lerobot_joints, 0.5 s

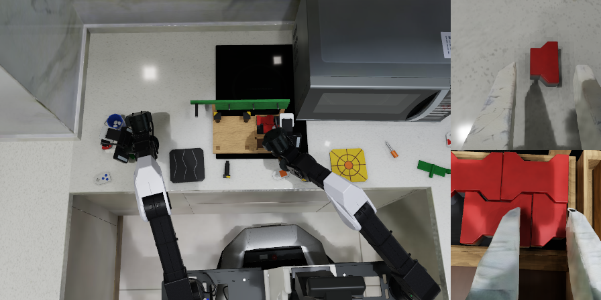R joints 43 158 -127 18 -32 32, 511 27 39, 78 0 -63, -1 -100 -1, 31. L joints 13 148 -98 10 44 -49, 471 581 46, 21 79 -58, 97 -26 0, 35. Camera 59 219 1336, 28 -1 -96, -3 -100 0
{"right_j1.pos": 42.6, "right_j2.pos": 158.3, "right_j3.pos": -126.8, "right_j4.pos": 17.6, "right_j5.pos": -31.6, "right_j6.pos": 31.8, "right_grip.pos": 31, "left_j1.pos": 13.5, "left_j2.pos": 147.8, "left_j3.pos": -97.6, "left_j4.pos": 9.8, "left_j5.pos": 43.6, "left_j6.pos": -48.8, "left_grip.pos": 34}

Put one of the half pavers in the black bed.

{"right_j1.pos": 43.6, "right_j2.pos": 153.0, "right_j3.pos": -122.6, "right_j4.pos": 19.9, "right_j5.pos": -32.5, "right_j6.pos": 32.5, "right_grip.pos": 32, "left_j1.pos": 13.5, "left_j2.pos": 147.8, "left_j3.pos": -97.6, "left_j4.pos": 9.8, "left_j5.pos": 43.6, "left_j6.pos": -48.8, "left_grip.pos": 34}
